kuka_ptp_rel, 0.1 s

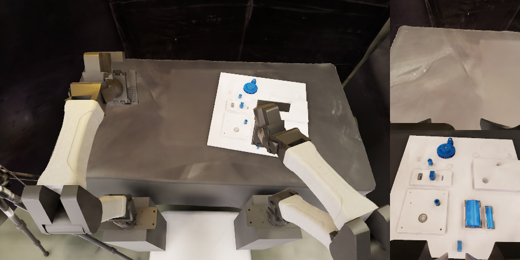R joints 20 55 39 -35 21 23, 238 -211 95, 66 -14 -74, -18 -98 2, 25. L joints -1 73 72 -43 -1 -1, 333 248 212, 72 0 -69, 0 -100 0, 73. Camera -145 14 821, 51 0 -86, -1 -100 -1

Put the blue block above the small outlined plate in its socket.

R: PTP_REL {A1 -0.08, A2 -0.80, A3 -2.20, A4 1.30, A5 -0.18, A6 -0.19}
R: GRIP(25.0)
